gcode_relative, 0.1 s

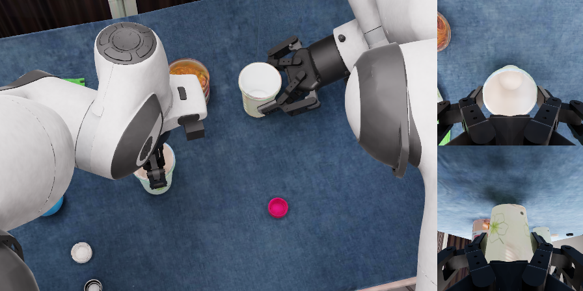R 563 -192 59, 0 87 -50, -100 1 0, 59. L 460 15 90, 0 0 -100, -100 -4 0, 68. Camera 22 -1 1038, 42 -9 -90, -21 -98 0

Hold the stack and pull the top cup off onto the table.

T2 G91 G1 X0.6 Y-0.4 Z10.0 A0.0 B0.0 C0.0 S68.0
